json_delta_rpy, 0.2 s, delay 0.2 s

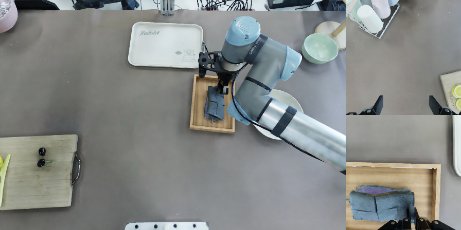R 584 -204 38, -1 0 -100, 100 -9 -1, 9. L 439 833 265, 10 0 -100, -21 -98 -2, 88. Camera 194 -14 792, 35 -1 -94, -1 -100 1

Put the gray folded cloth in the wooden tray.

{"right": {"rotation": {"roll": 0.1, "pitch": -0.2, "yaw": 0.0}, "grip": 0.41}}
